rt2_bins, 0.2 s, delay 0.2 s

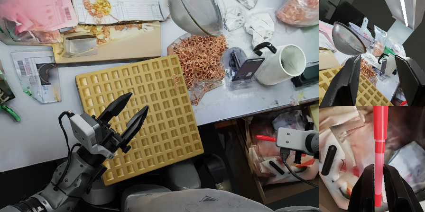R 118 -396 133, 1 -4 -100, 98 -22 1, 10. L 215 74 311, 73 -66 18, -61 -53 59, 40. Camera 164 206 856, 8 -31 -95, -4 -95 31

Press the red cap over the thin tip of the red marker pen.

0 128 128 124 128 128 129 255 128 128 128 128 128 128 130
